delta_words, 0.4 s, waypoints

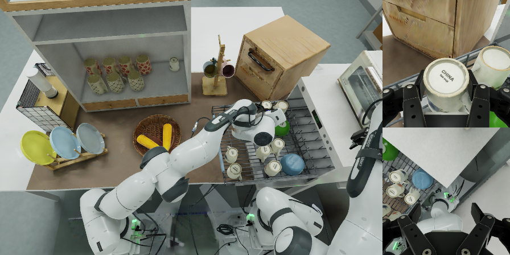R 591 659 254, 0 100 -1, 72 -1 -70, 88. L 401 900 633, 33 48 81, 93 0 -37, 55. Camera 1090, 0 87 49, 100 0 0

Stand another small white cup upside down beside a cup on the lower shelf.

R right 0 open 1 L left 146 up 73 away 9 tipaway 0 close 41
